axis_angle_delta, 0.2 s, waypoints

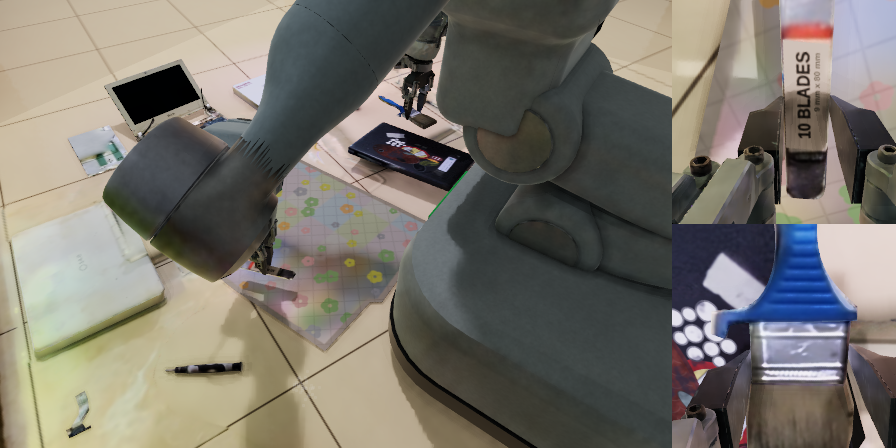R 299 -354 118, -1 7 -100, -16 -98 -7, 50. L 292 258 66, 0 -1 -100, 34 -94 1, 22. Camera -158 628 775, 41 -56 -72, -81 -59 0

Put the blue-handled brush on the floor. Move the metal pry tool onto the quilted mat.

right position: 4.3 -5.7 -0.5; rotation: -0.82 -0.14 0.56 2.7; gripper: 0.8
left position: 0.9 5.2 -0.2; rotation: 0.07 0.06 -1.00 5.0; gripper: 0.0
